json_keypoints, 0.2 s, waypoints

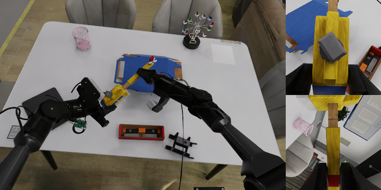R 401 15 291, 57 80 -19, -30 41 86, 13. L 323 128 217, 54 -61 -58, -77 -64 -6, 40. Camera 6 47 814, 51 -6 -86, 3 -100 9
{"right": {"points": [332.9, -81.2, 313.5, 406.3, 7.9, 276.6, 396.4, 21.7, 305.4]}, "left": {"points": [257.3, 201.2, 287.0, 299.4, 109.3, 215.6, 345.6, 147.6, 219.0]}}

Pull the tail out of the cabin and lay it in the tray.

{"right": {"points": [346.0, -101.4, 322.1, 426.2, -16.6, 292.3, 420.7, -7.7, 309.4]}, "left": {"points": [257.6, 208.4, 281.4, 316.6, 132.3, 209.2, 331.6, 145.4, 210.4]}}
